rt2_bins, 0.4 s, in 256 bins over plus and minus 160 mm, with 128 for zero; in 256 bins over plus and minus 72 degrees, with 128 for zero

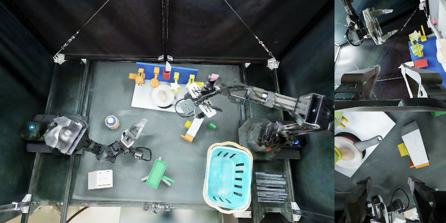R 92 -121 177, -12 35 -93, -82 -56 -10, 61. L 36 80 161, 58 -75 30, 49 3 -87, 40. Camera -192 -20 1043, 30 0 -95, 3 -100 1

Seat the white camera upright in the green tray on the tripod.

0 94 118 94 119 128 158 2 128 128 128 128 128 128 89
